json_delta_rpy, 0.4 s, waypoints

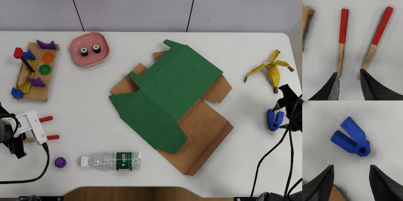R 271 -401 79, 10 17 -98, -92 -35 -16, 48. L 232 386 78, 31 14 -94, -83 -45 -34, 30. Camera -5 2 856, 39 -1 -92, 0 -100 1

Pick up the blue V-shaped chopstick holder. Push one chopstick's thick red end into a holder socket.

{"right": {"position": {"x": -22.9, "y": 2.9, "z": -7.0}, "rotation": {"roll": -11.6, "pitch": 0.4, "yaw": 29.0}, "grip": 0.45}, "left": {"position": {"x": -9.0, "y": -28.2, "z": -9.0}, "rotation": {"roll": -8.0, "pitch": 17.6, "yaw": -22.7}}}
